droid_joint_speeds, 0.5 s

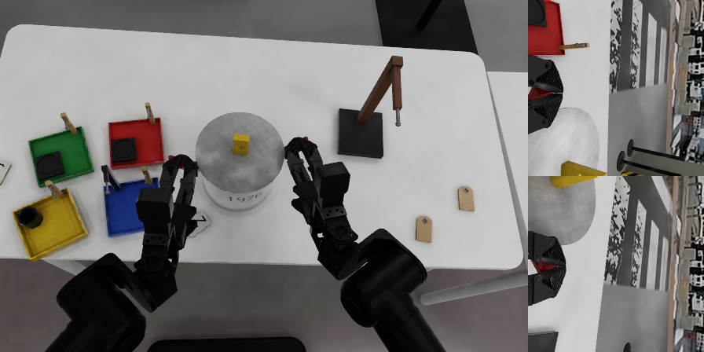R joints 3 -26 24 -115 -30 29 -23, 546 -125 164, 93 17 -34, 18 -98 0, 0. L joints 6 27 -33 -120 35 23 41, 503 106 167, 94 -8 -34, -8 -100 1, 0. Camera 168 21 962, 36 -9 -93, -2 -100 8

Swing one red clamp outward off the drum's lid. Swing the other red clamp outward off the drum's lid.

[0.01, -0.02, -0.01, 0.06, 0.01, -0.06, 0.04, 1.00, 0.04, 0.03, 0.02, 0.04, -0.01, -0.07, -0.05, 1.00]
